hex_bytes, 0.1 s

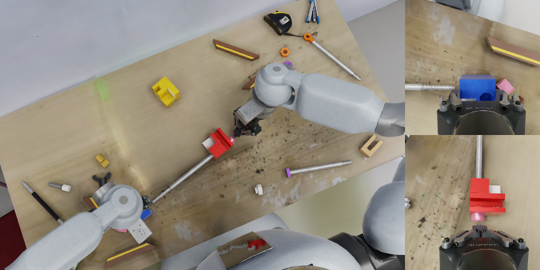R 100 1210 267, -26 94 -21, -64 0 77, 0. L -188 1201 37, -1 100 -1, -77 -1 -64, 66. Camera 1239, 0 98 22, 100 0 0

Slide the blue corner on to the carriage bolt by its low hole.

800800800800800800FFF7F97FC7FE800800800C00
